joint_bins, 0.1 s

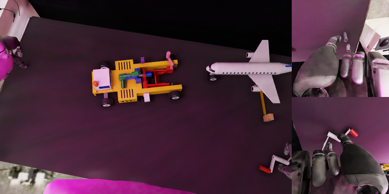R joints 129 -58 -103 106 -81 -32 -29, 312 -459 30, -4 -16 -99, -93 38 -2, 34, tips -49 -75 199, -47 -119 199, -26 -78 97, -6 -81 91, 13 -87 80. L joints 98 -42 -70 52 -46 -8 -10, 524 527 52, -9 14 -99, 78 62 2, 34, tips -51 77 193, -51 121 194, -28 80 95, -8 83 91, 11 89 80. Camera 220 2 802, 30 5 -95, 16 -99 0

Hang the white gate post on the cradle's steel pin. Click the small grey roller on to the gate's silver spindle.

124 128 131 126 128 129 130 76 128 128 128 128 129 128 128 128 128 128 128 128 128 128 128 124 129 129 125 129 127 129 66 129 130 127 129 126 127 128 128 128 128 128 128 128 128 128
